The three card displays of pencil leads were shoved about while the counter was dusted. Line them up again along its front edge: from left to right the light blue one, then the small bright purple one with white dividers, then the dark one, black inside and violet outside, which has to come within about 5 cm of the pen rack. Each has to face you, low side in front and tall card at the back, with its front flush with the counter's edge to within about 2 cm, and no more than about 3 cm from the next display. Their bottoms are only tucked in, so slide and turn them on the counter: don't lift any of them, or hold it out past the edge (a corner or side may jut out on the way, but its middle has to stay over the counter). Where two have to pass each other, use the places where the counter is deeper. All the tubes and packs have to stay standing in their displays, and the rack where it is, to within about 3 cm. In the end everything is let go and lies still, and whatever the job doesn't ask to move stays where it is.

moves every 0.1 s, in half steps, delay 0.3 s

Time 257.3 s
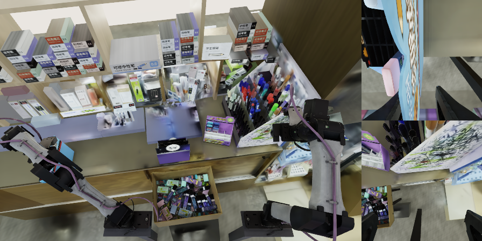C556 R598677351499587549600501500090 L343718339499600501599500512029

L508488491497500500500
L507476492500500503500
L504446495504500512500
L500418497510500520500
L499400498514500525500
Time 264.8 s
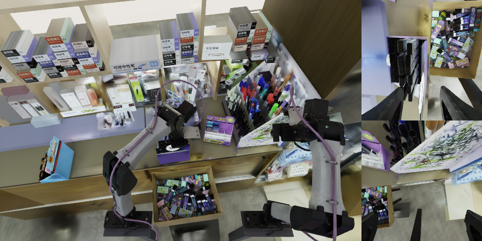C556 R598677351499587549600501500090 L493699354510599513515512402038

hold
hold
hold
hold
L499510498497500502500
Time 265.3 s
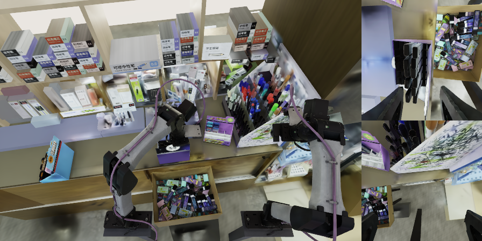C556 R598677351499587549600501500090 L494698356512598516515515402038

L499518498495500504500
L499532496493500508500
L496542495490500510500
L495550494487500512500
L494558492484500512500
L493560490484500512500
L492556489484500512500
L491540492487500510500
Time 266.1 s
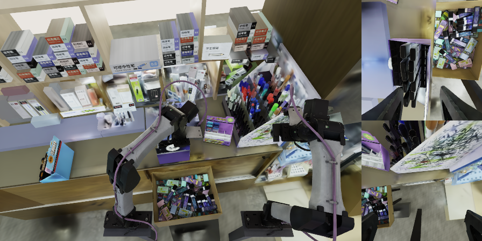C556 R598677351499587549600501500090 L495703357508599513514511402039

L494534492489500508496
L493530490490500507500
L492530489490500507500
L490530490490500507500
L490526490490500507500
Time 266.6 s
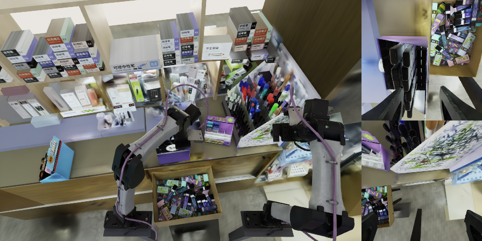C556 R598677351499587549600501500090 L495711357503600507514506401037

L490528490490500507495
L492528489490500507495
L492526489490500507495
L489522488492500506495
L489518488492500506495
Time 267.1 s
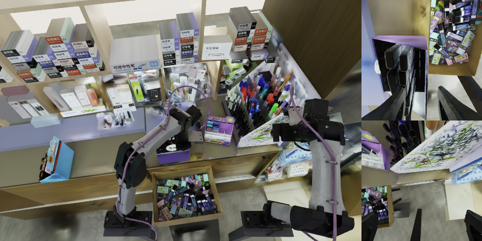C556 R598677351499587549600501500090 L495714357501600504514504401032

L489512488494500505495
L489510488494500505495
L489510488494500505495
L489510488494500505495
L490510490494500505495
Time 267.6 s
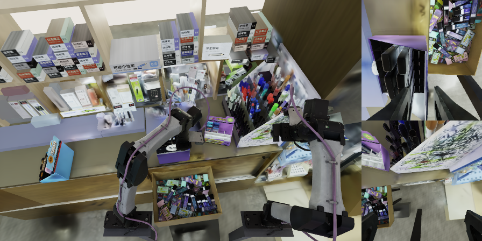C556 R598677351499587549600501500090 L495716357499600503514503401024

L492508489495500504495
L494506492497500502495
L495502494497500502495
L499498498500500500495
L500496500500500500495
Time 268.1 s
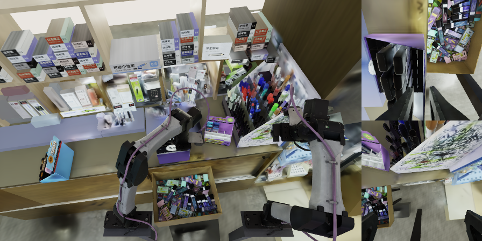C556 R598677351499587549600501500090 L494717356498600501514501401016

L501496502502500499495
L501496502502500499495
L502496503
L501496504
L502496506
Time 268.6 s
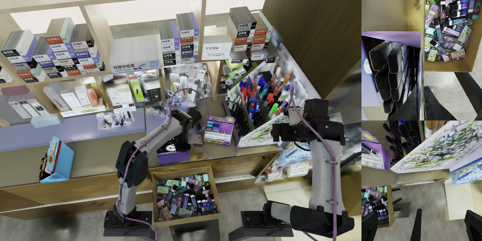C556 R598677351499587549600501500090 L494718355497600500513500401003

L502496503
L502496503
L502496503
L502496503
L502496503
L502496503
L502496503
L502496503
L502496503
L502496503
L502498503
L501498502
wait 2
L503498500
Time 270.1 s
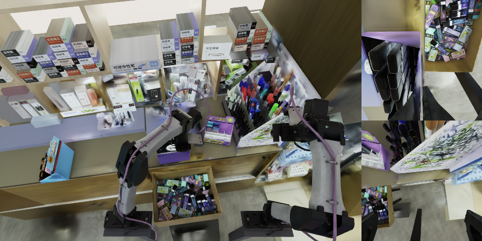C556 R598677351499587549600501500090 L494718355497600500513501401002

L503500500
L499500498503500498500
L495500496
L482502486
L472502479
L453504470
L436508465
L414512462494502505500
L397516460490504510500
L391516464490506513500
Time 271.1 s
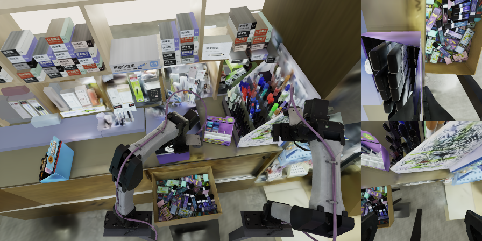C556 R598677351499587549600501500090 L492716353502600505513505401002

L393514467491508512500
L397508472492510509500
L398504474493512508500
L402502476495514506500
L405502474495516506500
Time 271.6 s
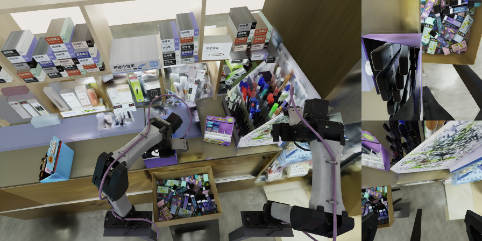C556 R598677351499587549600501500090 L475717349501600503515503401002

L405502474496516505500
L405500474496516505500
L407500472496516505500
L409500476496516505500
L411502474496516505500
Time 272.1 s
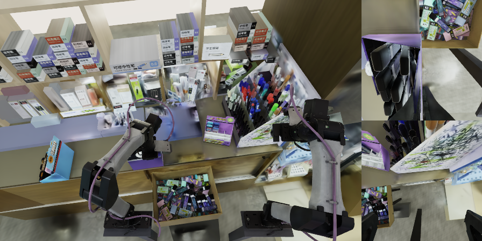C556 R598677351499587549600501500090 L457718346501600502513502401002

L412502476495514504500
L412504476495514504500
L414502479495512504500
L417504482495512504500
L416502485494512502500
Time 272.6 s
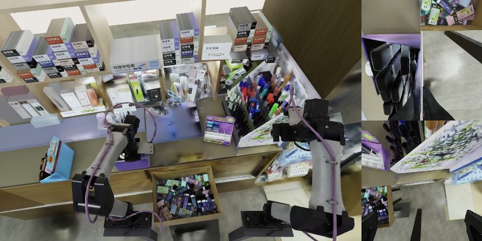C556 R598677351499587549600501500090 L439717345500600503512503401002

L417502490494510502500
L418502494494508502500
L420502500496508501500
L418500507496506501500
L414498509496506501500
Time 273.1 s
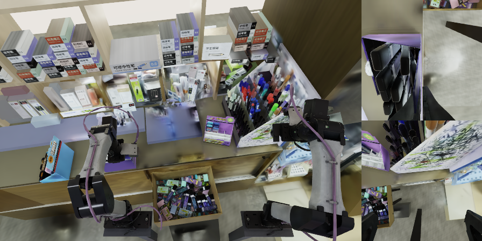C556 R598677351499587549600501500090 L421718344499600503513503401002

L418500511496506501500
L443500508497508502500
L454500505497506502500
L460500503497506500500
L456498505497502500500
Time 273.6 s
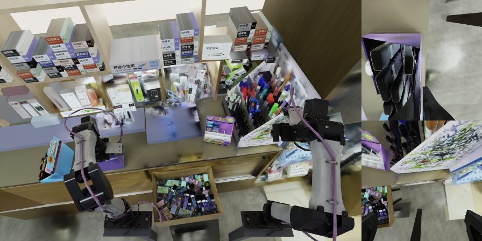C556 R598677351499587549600501500090 L405718345500600502517502401002

L464500502
L472500503
L477500502
L477500502497502500500
L477500502
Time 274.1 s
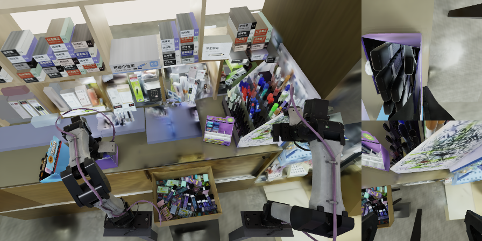C556 R598677351499587549600501500090 L397718346499600501517502401002

L481500502
L482500503496502498500
L482500503496500498500
L487500502
L493500498
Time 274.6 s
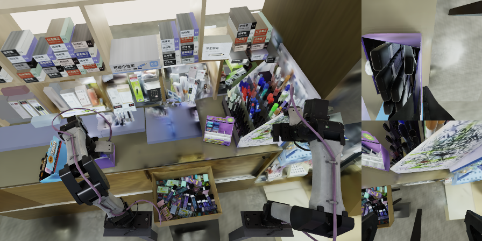C556 R598677351499587549600501500090 L393718347499600501518502402002

L496500495
L499500496
L498500494
L498500494
L499500496
hold
L502500496
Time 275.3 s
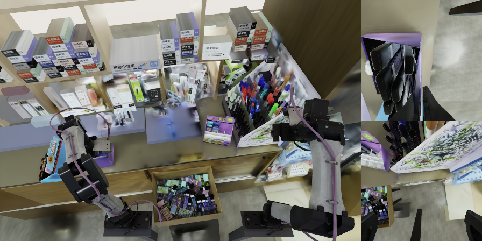C556 R598677351499587549600501500090 L392718348499600501519501402002

L502500496
L502502496
hold
hold
hold
